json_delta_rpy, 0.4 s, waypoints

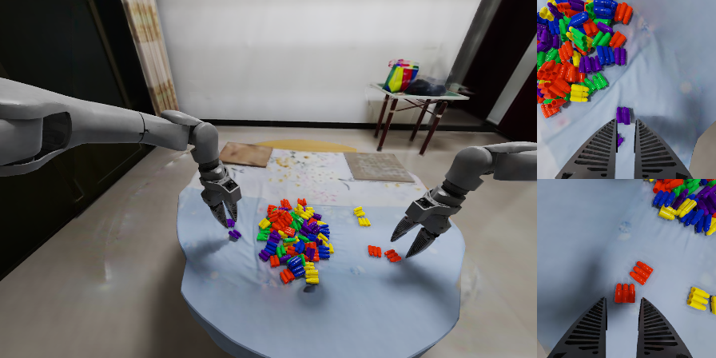R 500 -416 61, -2 22 -98, 95 32 6, 56. L 577 163 100, 3 -12 -99, -73 67 -10, 29. Base. Camera 47 25 664, 81 0 -58, 0 -100 0

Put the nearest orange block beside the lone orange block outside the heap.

{"right": {"position": {"x": 1.1, "y": -5.6, "z": 35.2}, "rotation": {"roll": -0.1, "pitch": -0.1, "yaw": -0.1}, "grip": 0.47}, "left": {"position": {"x": 0.0, "y": 0.1, "z": 0.0}, "grip": 0.25}}
